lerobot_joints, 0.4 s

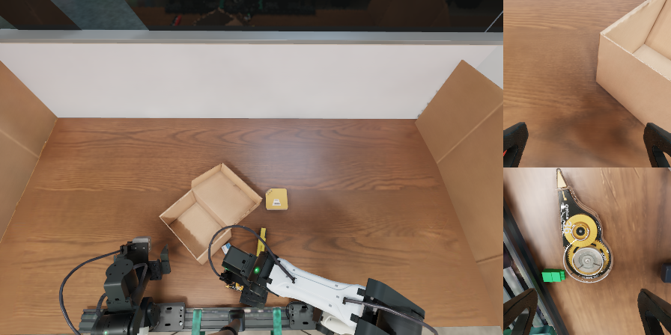R joints 64 82 42 -48 -6 -11, 83 -52 54, -7 8 -99, 96 -27 -9, 78. L joints 1 0 8 -45 1 2, 182 262 92, 81 3 -59, 3 -100 -1, 91. Camera 27 -23 881, 48 -3 -87, -1 -100 2
{"right_j1.pos": 64.0, "right_j2.pos": 81.6, "right_j3.pos": 42.0, "right_j4.pos": -48.4, "right_j5.pos": -6.1, "right_j6.pos": -11.5, "right_grip.pos": 86, "left_j1.pos": 1.4, "left_j2.pos": 0.3, "left_j3.pos": 8.1, "left_j4.pos": -44.8, "left_j5.pos": 1.4, "left_j6.pos": 1.5, "left_grip.pos": 100}

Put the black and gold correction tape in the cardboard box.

{"right_j1.pos": 64.3, "right_j2.pos": 81.6, "right_j3.pos": 42.9, "right_j4.pos": -47.8, "right_j5.pos": -6.8, "right_j6.pos": -12.2, "right_grip.pos": 85, "left_j1.pos": 1.4, "left_j2.pos": 0.3, "left_j3.pos": 8.1, "left_j4.pos": -44.8, "left_j5.pos": 1.4, "left_j6.pos": 1.5, "left_grip.pos": 100}
